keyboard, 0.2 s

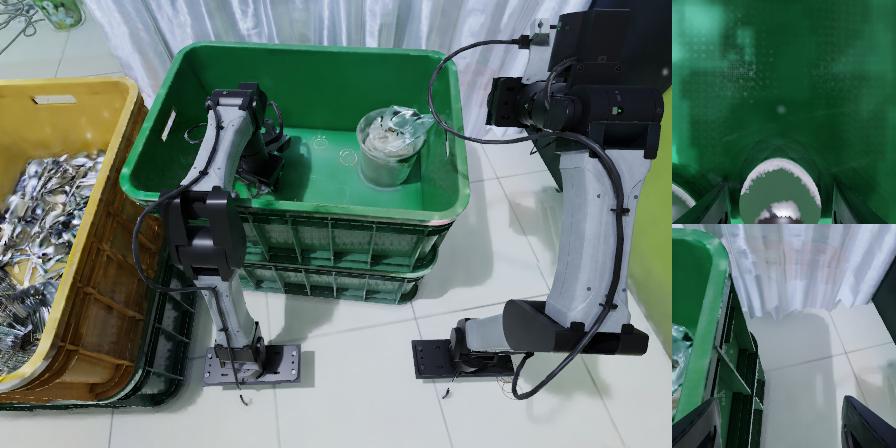R 273 419 459, 4 62 78, 100 0 -5, 59. L -182 687 490, 0 100 5, 90 2 -43, 50. Camera 941, -2 87 48, 100 2 0

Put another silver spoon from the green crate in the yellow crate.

L> f4 k1
